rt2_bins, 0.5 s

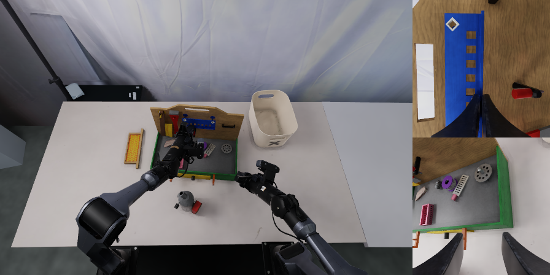R 270 -167 174, 63 35 -69, -10 -85 -52, 39. L 456 33 213, 89 -35 -30, -30 4 -95, 3. Camera -7 -1 988, 48 -3 -88, -2 -100 2

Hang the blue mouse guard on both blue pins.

0 128 128 128 128 128 128 152 128 128 128 128 128 128 255
